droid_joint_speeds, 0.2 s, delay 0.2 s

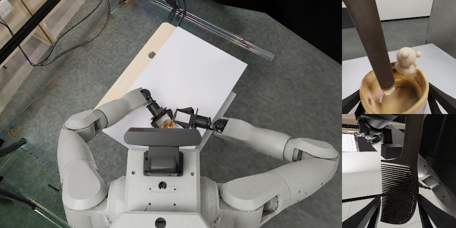R joints -44 -60 93 107 134 -32 -14, 406 -47 211, 26 97 -2, -97 26 -6, 54. L joints 47 26 -91 -58 46 -37 89, 398 -3 51, -76 -61 -24, -62 78 -1, 81. Camera -12 -21 1445, 33 0 -94, 1 -100 0

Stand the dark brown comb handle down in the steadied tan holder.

[0.10, 0.05, -0.08, -0.08, 0.04, -0.02, -0.03, 0.54, 0.00, 0.00, 0.00, 0.00, 0.00, 0.00, 0.00, 0.56]
